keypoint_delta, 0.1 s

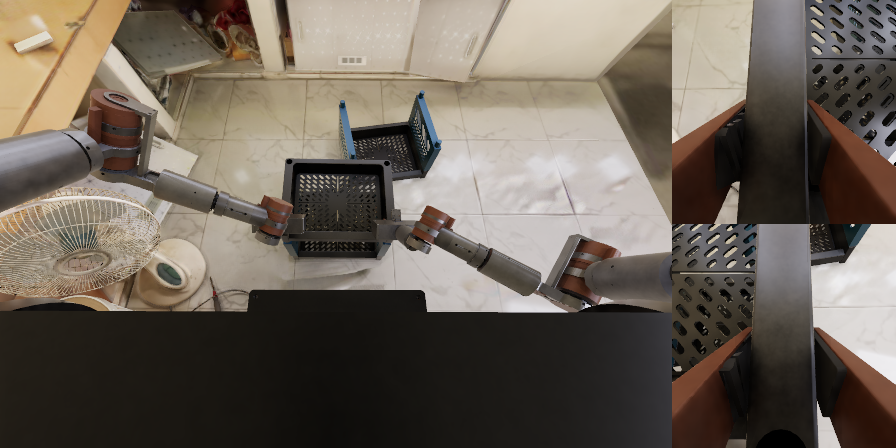R 176 827 333, -3 85 53, 100 4 -1, 31. L -171 819 352, -5 84 53, 100 5 0, 30. Base. Head 0 68. Camera 1112, 0 93 37, 100 0 0

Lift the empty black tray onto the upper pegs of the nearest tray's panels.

R500500499532502500469500501 L500502499471498500531502500 B500500500 E500499
